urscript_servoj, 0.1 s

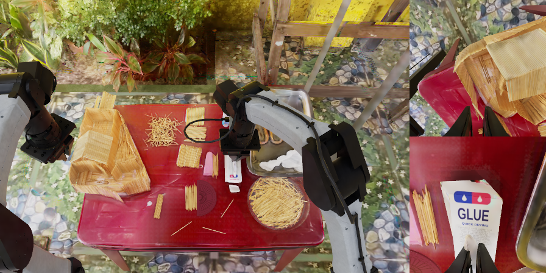R joints 33 128 104 -69 -7 30, 338 -68 46, -12 8 -99, 3 -100 -8, 7. L joints 6 92 86 -84 -2 -58, 279 345 182, 0 3 -100, 90 -44 -1, 12. Camera -52 14 856, 49 0 -87, 0 -100 0
servoj([0.5696, 2.2338, 1.8098, -1.2073, -0.1269, 0.5277]) # right
rq_move(236) # right
servoj([0.1095, 1.6075, 1.5092, -1.4662, -0.0265, -1.0055]) # left
rq_move(223) # left

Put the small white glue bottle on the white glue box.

servoj([0.5683, 2.2355, 1.7956, -1.1804, -0.1292, 0.5260]) # right
rq_move(248) # right
rq_move(224) # left
